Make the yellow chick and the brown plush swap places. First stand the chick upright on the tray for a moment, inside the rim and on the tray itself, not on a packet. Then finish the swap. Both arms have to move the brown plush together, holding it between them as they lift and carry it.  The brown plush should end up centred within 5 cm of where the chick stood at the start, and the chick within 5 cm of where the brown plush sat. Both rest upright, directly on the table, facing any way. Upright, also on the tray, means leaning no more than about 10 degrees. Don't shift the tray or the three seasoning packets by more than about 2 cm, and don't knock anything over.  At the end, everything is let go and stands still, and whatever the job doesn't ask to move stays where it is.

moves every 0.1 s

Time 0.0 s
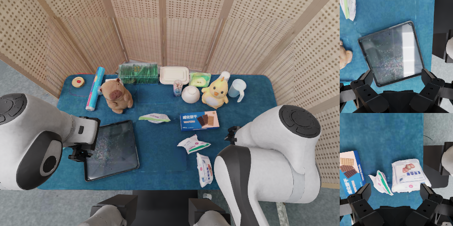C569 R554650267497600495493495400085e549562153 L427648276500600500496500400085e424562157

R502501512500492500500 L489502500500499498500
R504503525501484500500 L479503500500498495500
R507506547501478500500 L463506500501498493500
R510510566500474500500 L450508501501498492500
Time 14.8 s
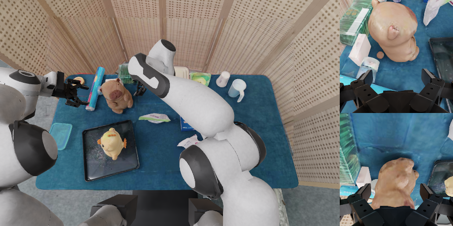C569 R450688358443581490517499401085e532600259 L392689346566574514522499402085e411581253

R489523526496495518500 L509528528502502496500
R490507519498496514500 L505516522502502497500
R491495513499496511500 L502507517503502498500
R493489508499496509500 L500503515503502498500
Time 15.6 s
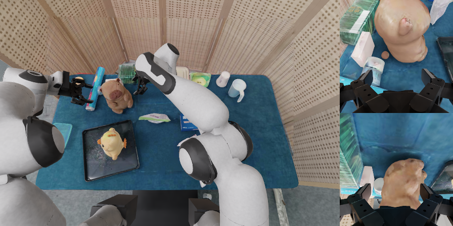C569 R448693362434574487519499402085e532612264 L393694351567573514522499402085e410587258

R501494504500498504500 L502503506
R500496503500499503500 L501502503
R499497501
R498499499
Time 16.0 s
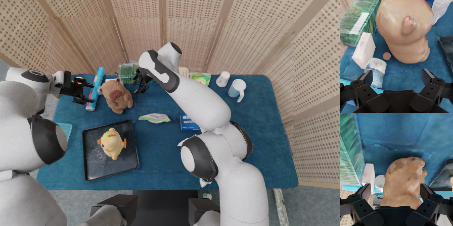C569 R448692364432572486520500402085e533614265 L393695352568572514520500402085e410589259

R498500498 L499498498
R499500498 L499498498
L500498498
L501499498
L501499498
L501499498
L501499498
L501499498
R493502495500497499491 L512500494500497500491
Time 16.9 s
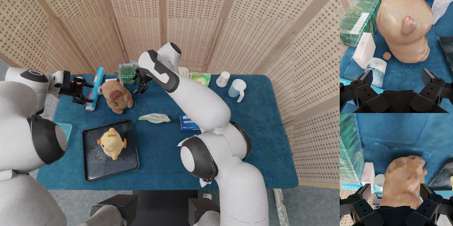C569 R447692363431571485520500402083e533614265 L393695352568572514520500402083e410588259

R487503491500494499491 L524501489500494500491
R478503490500495499494 L533501491500494501494
R472503492501496499500 L537500496500496502500
R472503495 L536499500500497502500
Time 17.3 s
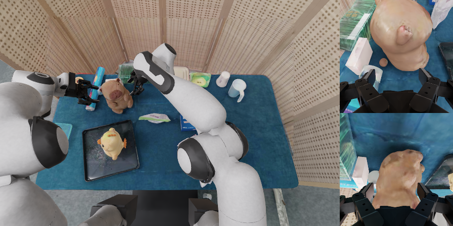C569 R441692359432571482525499403076e530615265 L401695351569571516522500403076e413586257

R474503497 L532498503500497502500
R479503501 L525499503499496501500
R483503503 L521500503499496501500
R486503505500503498500 L517500502499496501500
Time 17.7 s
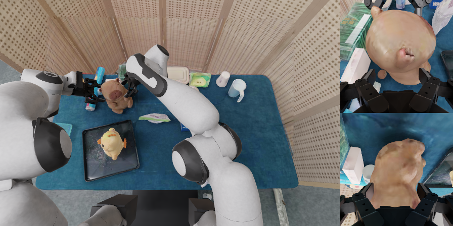C569 R434692356432570480528500404076e527617264 L408695352569571516522500402076e416584257

R488504506500503498500 L515500502499497502500
R489504506500503498500 L514500503499497501500
R489504505501503497500 L515500503499497501500
R490503504501502497500 L513499504499497501500
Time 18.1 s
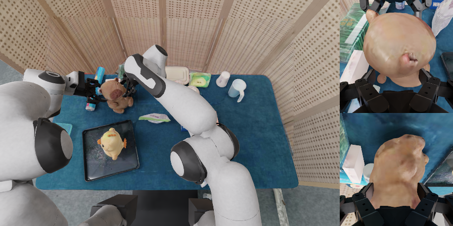C569 R432692357431570481527500404076e526618264 L410695352569571515522500402076e417584256

R491502503500502497500 L512498503500497501500
R492496503500502497500 L511491503500497501500
R493490503500502498500 L511485503500497501500
R493478502 L511473503499497501500
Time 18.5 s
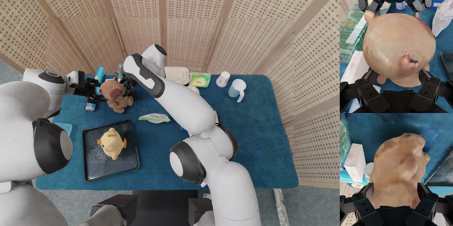C569 R431690358431571482526501403076e525618264 L410694353568571516523500403076e417583256

R494467501 L511462503499497501500
R494456498 L511452501
R495448496499501497500 L511446499
R495460494498500497500 L512458496
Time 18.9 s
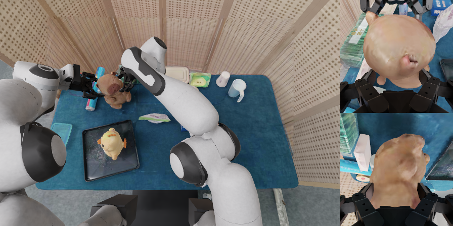C569 R431680359431570484525502403076e525615263 L410682355567572518524502403076e417578252

R496475493498500497500 L512473495
R497490492498500497500 L513488494
R497499493497500497500 L513498494497499500500
R497501493497501497500 L513500495497500500500
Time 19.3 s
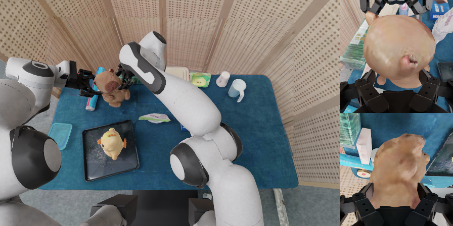C569 R431675359431571483526502403076e525612262 L410678354567572519525502403076e417576249

R497501494498501497500 L513499496
R496499495 L511497498
R495498496 L510496499
R494497496 L508496499
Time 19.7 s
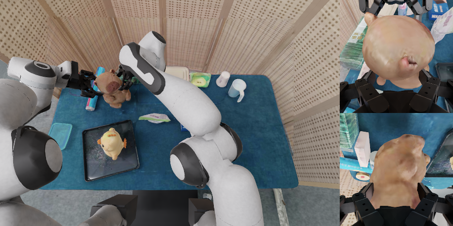C569 R431676359433572483525500403076e526612262 L411678353567572517525500403076e418576249

R493497496 L507496500
R493497496 L507496500
R493497496 L507496500
R493497496 L507497500
R493497496 L507497500
R493497496 L507497500
R493497496 L507497500
R493497496 L507497500
R493497496 L507497500
R493497496 L507497500
R494487496 L508487500
R495477496 L509477500
R504461497 L517461501
R512448497 L526448501
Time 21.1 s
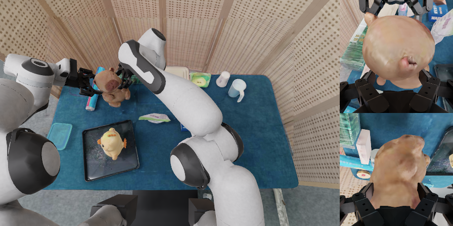C569 R432673359433572483525500403076e526611262 L411675354566573517525500403076e418574248

R533446497 L547446501
R551450497 L565450501
R567466495498502500500 L581466500499502498500
R576481494499504501500 L589481500500504498500
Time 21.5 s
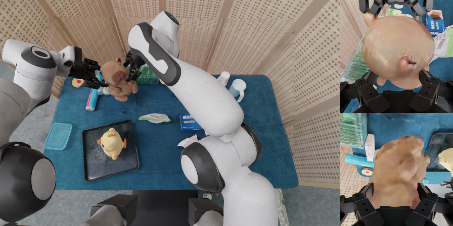C569 R448657361434573484524499403076e534600260 L428659356567573517525500403076e423568240

R578493493499504502500 L591494499500505499500
R577498492500504503500 L590500499500506499500
R575498492501505504500 L588501499500506499500
R574497493501505504500 L587500500500505498500
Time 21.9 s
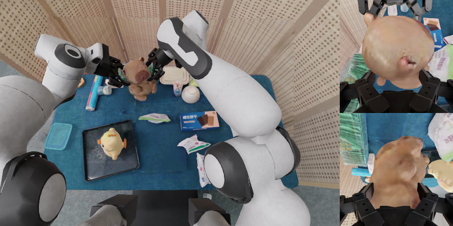C569 R471657361434574485520497402076e545591256 L450659356567573514520500402076e428567239

R573495494502505504500 L587498501500505498500
R574494495502505503500 L587498502501505498500
R574494498503505503500 L587498504501505498500
R574493500503506504500 L587498507501506497500
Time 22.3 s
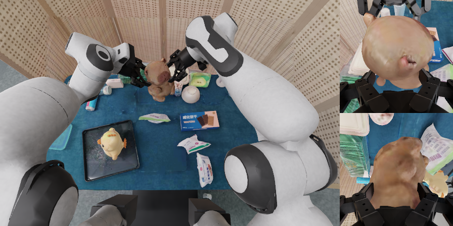C569 R499657359434574487516496401076e555584251 L478658356567574510516500401076e435568238

R574493502503506504500 L588499509501506497500
R574494504504506504500 L588501512500506497500
R574494505504506504500 L589503513500506498500
R573494506504506504500 L589504515500506498500
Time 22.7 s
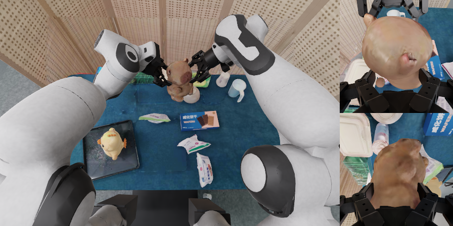C569 R521657359434574489511496401076e562582249 L499657356568573507511499401076e441570240

R573493506504506504500 L589504516500506498500
R572493507504506504500 L589505516501506499500
R572492509504506505500 L588505517501506499500
R572492510504505505500 L588505519501506499500
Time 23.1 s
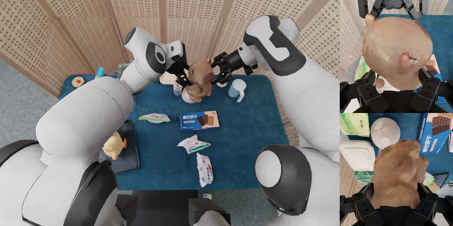C569 R546658358434575494505496400076e570582247 L524657356569572503506499400076e449576245

R570500512504505505500 L587513520501505499500
R569509515504504505500 L585523522501505500500
R558530516504504505500 L575544522501505500500
R549547516504504505500 L565561522501505499500
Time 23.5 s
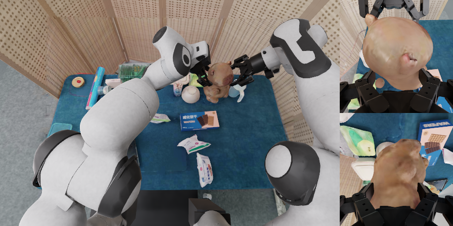C569 R571662357433574498499496400076e578587247 L550661357568573499500499400076e459589252

R529557516504503504500 L545571521501504499500
R514560517504502504500 L530573520501503498500
R501553518505501503500 L517566520502501498500
R495546517505500503500 L510556519503501498500
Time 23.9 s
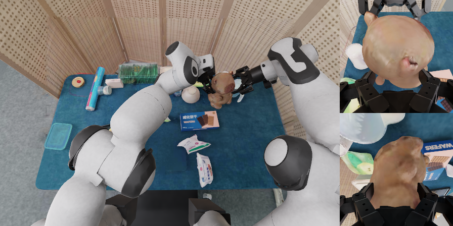C569 R579681357432573499496495400076e583595251 L558682357567574495497496400076e464603258

R494535516505500502500 L508543518504501497500
R493528516505500502500 L508535517504501496500
R494520515505500502500 L508526516504501496500
R494515514505500502500 L507521515504500495500
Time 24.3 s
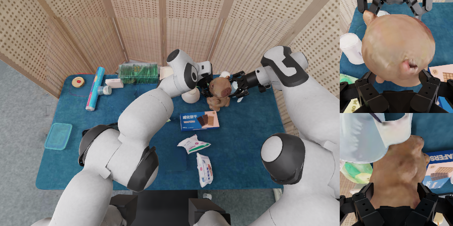C569 R579691357432573499496496400076e583599253 L558692358566575495496496400076e466609260

R494509514505500502500 L507514514504500495500
R494503514505500502500 L507508514504500495500
R494500513505500502500 L507504514503500495500
R494498513505500502500 L507502514503500495500
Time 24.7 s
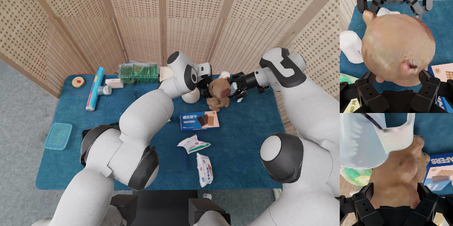C569 R579692358432573500497496400076e584600254 L558694358566575495497497400076e466611261

R493498513504500502500 L507502513503500495500
R493499512504500502500 L507503512503500496500
R494500510503501502500 L507503510502500496500
R495500508502501502500 L507502508502500496500
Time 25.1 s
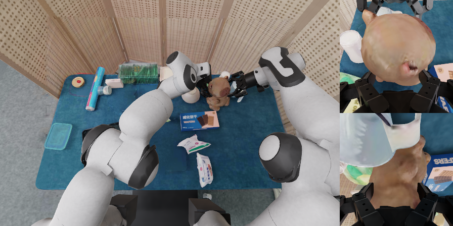C569 R578692359432573500497498400076e583601254 L558695360567574496497498400076e465612261

R495499507502501502500 L508500508502501496500
R495499506502501503500 L508500507502501496500
R495498506502501503500 L508499507502501497500
R495499506502501503500 L507499507502500497500
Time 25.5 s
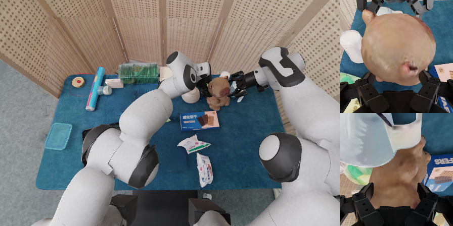C569 R578692360432573501497498400076e583601254 L558695360567574496497498400076e465612261

R495499506502501502500 L507499506502500497500
R495499505502501502500 L507499506502500497500
R495499505502501502500 L508499506502501497500
R495499505 L508499506502501497500
R495499505 L508499506502501497500
R495499505 L507499506502501497500
R495499505 L507499506502501497500
R495499505 L507499506502501497500
R495499505 L507499506502501497500
R498499503502501502509 L503500503502501497509
R501500500502501502509 L499501500502501497509
R505500500501500502506 L495501501502500497506
R511501498 L488501503502500497500
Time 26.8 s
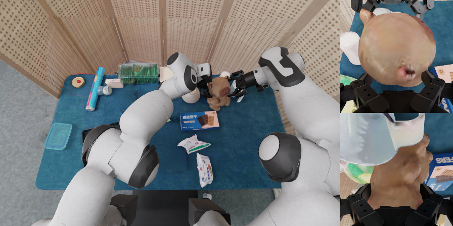C569 R578692360431573501497499400085e583601254 L559696360568573496496498400085e465612261

R516501498 L482500503
R522500498 L477498504
R527490495 L474487504
R531481491 L472476505
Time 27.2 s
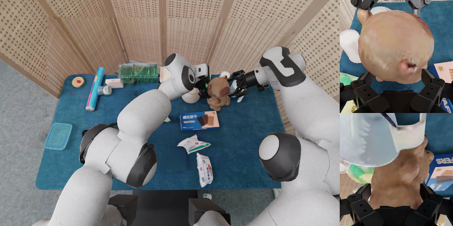C569 R579691360431572502497499400085e584601254 L557696360569572496496499400085e464611262

R536471486 L468458505
R539463482 L464445503
R540457478 L456431501500500501500
R540454475 L449424499
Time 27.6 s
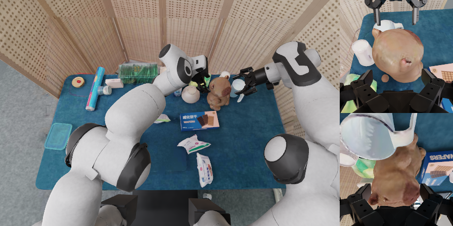C569 R586682359430571503497500400085e586600252 L552680361571571497496500400085e460601259

R539454474 L436427491499498508500
R539455473 L427434484498496513500
R536461474 L417453470497495516500
R533467475 L411468458497494516500
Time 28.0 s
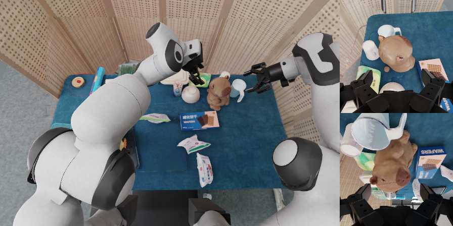C569 R594669355430571503497501400085e588595248 L537660359564576499498500400085e453585251

R526479479 L407486448497494517500
R520490483 L404498440497494517500
R515497486 L404503437497494517500
R513501487 L405504436498493517500
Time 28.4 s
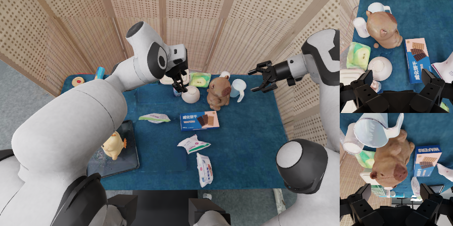C569 R596665353430571503497502400085e589594247 L515657345552585498501497400085e445570238

R513501487497501499500 L407503438499492516500
R514501487498501499500 L409501438500492516500
R513501488 L410501439501493516500
R510500490 L411501439501493515500
